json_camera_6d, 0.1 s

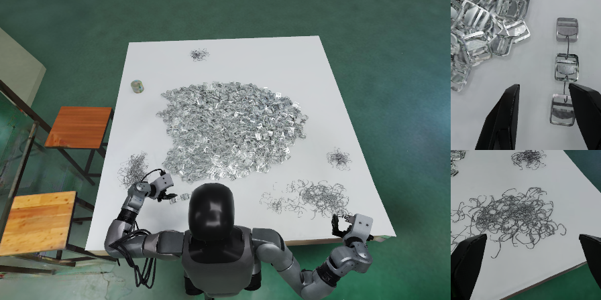R 421 243 861, 24 -40 89, 95 30 -12, 82. L -216 169 1041, 60 13 79, 41 79 -45, 42. Camera 1038, 0 -49 -87
{"right": {"position": [0.421, 0.243, 0.861], "rotation": [0.218, -0.866, -0.449, 0.946, 0.301, -0.121], "gripper": 0.082}, "left": {"position": [-0.216, 0.169, 1.041], "rotation": [0.684, -0.594, -0.423, 0.414, 0.794, -0.445], "gripper": 0.042}}

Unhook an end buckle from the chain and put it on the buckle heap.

{"right": {"position": [0.421, 0.244, 0.861], "rotation": [0.219, -0.866, -0.449, 0.946, 0.302, -0.121], "gripper": 0.082}, "left": {"position": [-0.229, 0.198, 1.035], "rotation": [0.681, -0.533, -0.502, 0.296, 0.827, -0.477], "gripper": 0.043}}
